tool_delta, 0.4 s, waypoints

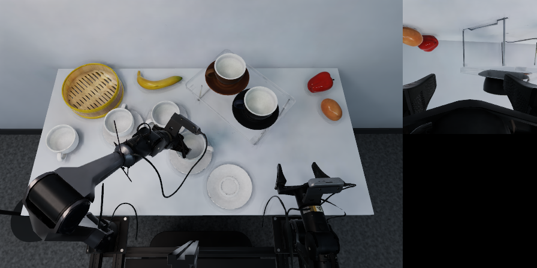R 290 737 186, -2 31 95, -100 4 -4, 99. L -76 800 307, 27 88 39, -81 -1 59, 8. Camera 881, 0 93 37, 100 0 0

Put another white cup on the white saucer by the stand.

R500500500500500499501 L514497513500504499492
